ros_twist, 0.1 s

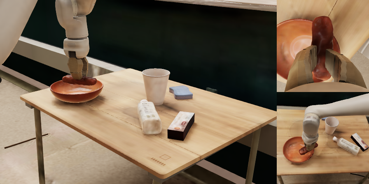R 482 142 96, 0 -1 -100, -87 -50 0, 44. Camera -244 -952 513, 64 69 -34, 73 -68 0

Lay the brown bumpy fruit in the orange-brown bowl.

twist: {linear: {x: 0.063, y: 0.097, z: -0.020}, angular: {x: -0.02, y: -0.01, z: -0.03}}
gripper: {position: 0.000}
